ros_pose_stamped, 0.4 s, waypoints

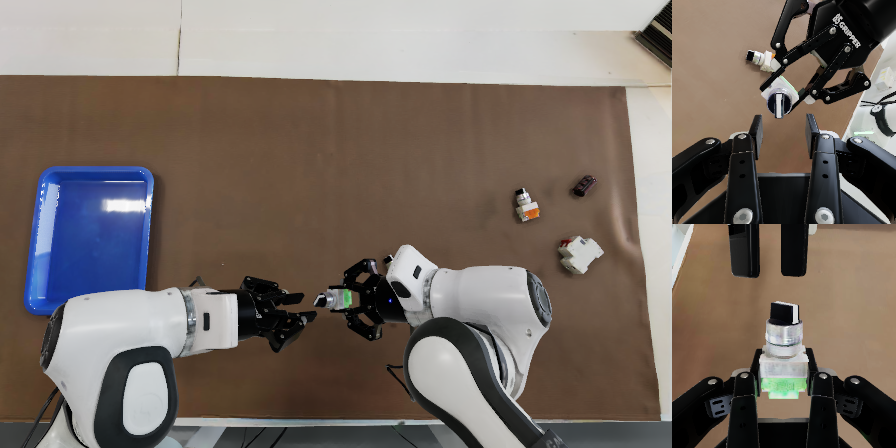R 411 -15 176, -5 70 -71, 100 7 0, 38. L 400 45 231, 2 -72 -69, -67 -53 52, 40. Camera 454 2 875, 14 -2 -99, 0 -100 2
right_pose: {position: {x: 0.4114, y: -0.0148, z: 0.1762}, orientation: {x: -0.632, y: -0.674, z: -0.260, w: 0.281}}
right_gripper: {position: 0.0379}
left_pose: {position: {x: 0.3996, y: 0.0445, z: 0.2306}, orientation: {x: 0.861, y: -0.325, z: 0.151, w: 0.362}}
left_gripper: {position: 0.0404}

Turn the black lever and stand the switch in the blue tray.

right_pose: {position: {x: 0.4087, y: -0.0180, z: 0.1783}, orientation: {x: -0.632, y: -0.675, z: -0.258, w: 0.280}}
right_gripper: {position: 0.0003}
left_pose: {position: {x: 0.4024, y: 0.0398, z: 0.2323}, orientation: {x: 0.858, y: -0.323, z: 0.163, w: 0.365}}
left_gripper: {position: 0.0403}
